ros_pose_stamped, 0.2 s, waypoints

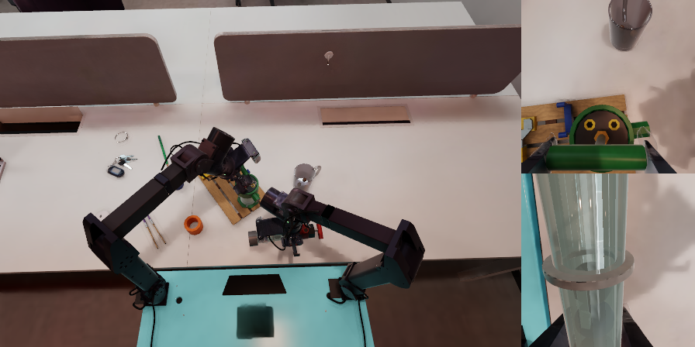R 152 -114 87, 0 0 -100, 100 10 0, 35. L 310 16 196, 25 -51 -82, -89 -46 1, 66. Camera -112 -27 968, 48 0 -88, -3 -100 -1
right_pose: {position: {x: 0.1519, y: -0.1139, z: 0.0866}, orientation: {x: 0.672, y: 0.741, z: -0.002, w: 0.001}}
right_gripper: {position: 0.0349}
left_pose: {position: {x: 0.3100, y: 0.0156, z: 0.1962}, orientation: {x: 0.817, y: -0.494, z: 0.252, w: 0.160}}
left_gripper: {position: 0.0657}

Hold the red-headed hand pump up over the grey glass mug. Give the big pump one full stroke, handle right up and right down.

right_pose: {position: {x: 0.1516, y: -0.1133, z: 0.0887}, orientation: {x: 0.674, y: 0.739, z: 0.001, w: -0.001}}
right_gripper: {position: 0.0000}
left_gripper: {position: 0.0252}
